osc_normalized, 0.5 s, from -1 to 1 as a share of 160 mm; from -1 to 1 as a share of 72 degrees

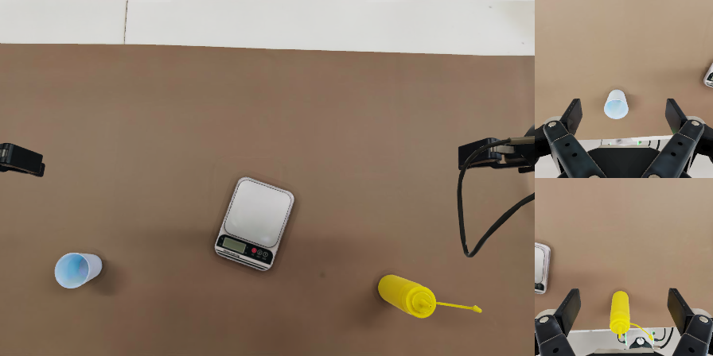R 555 -345 370, 2 -1 -100, -4 -100 1, 87. L 544 389 339, -6 -1 -100, -6 -100 2, 88. Camera 458 2 872, 14 -2 -99, 1 -100 2

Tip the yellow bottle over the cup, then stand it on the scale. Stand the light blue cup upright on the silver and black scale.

[-0.192, -0.082, -0.240, 0.103, 0.098, -0.144, -0.99, -0.243, 0.122, -0.271, -0.090, -0.127, -0.148, -1.00]
